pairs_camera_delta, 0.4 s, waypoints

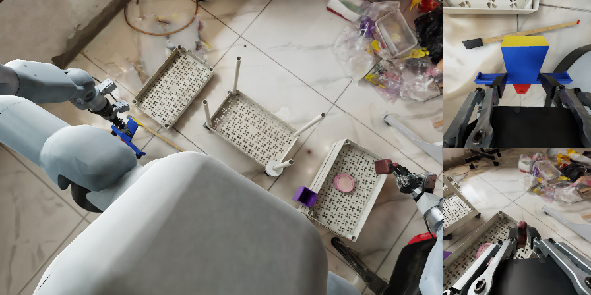R 647 69 943, -12 -64 76, 99 -15 3, 18. L -398 -64 1069, 22 48 85, 70 53 -48, 64. Camera 1181, 0 -16 -99

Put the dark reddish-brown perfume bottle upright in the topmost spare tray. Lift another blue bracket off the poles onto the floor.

R: position x=+1 y=-2 z=-2 rotation rx=+0.3 ry=+0.1 rz=+0.0 grip=-18 | L: position x=-82 y=+62 z=+38 rotation rx=-4.7 ry=-24.9 rz=-10.5 grip=-36
